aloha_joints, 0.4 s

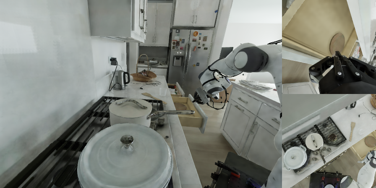R joints -35 32 -11 -104 79 158 -8, 544 -528 -26, 64 -18 -74, 72 -20 67, 0. Camera 196 586 426, 63 -69 -35, -73 -68 3
[-0.611, 0.566, -0.195, -1.809, 1.384, 2.755, -0.146, 0.00]

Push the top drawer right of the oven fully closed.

[-0.744, 0.478, -0.202, -1.920, 1.407, 2.574, -0.376, 0.00]
